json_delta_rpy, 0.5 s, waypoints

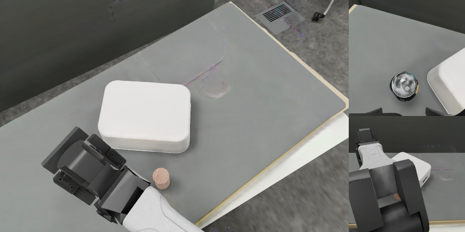R 382 7 148, 71 1 -71, 2 -100 0, 73. Camera 149 -1 759, 25 -34 -91, -81 -58 -1

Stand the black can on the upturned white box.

{"arm": {"position": {"x": 52.0, "y": 0.5, "z": -57.6}, "rotation": {"roll": 0.6, "pitch": 1.0, "yaw": -0.4}, "grip": 1.00}}
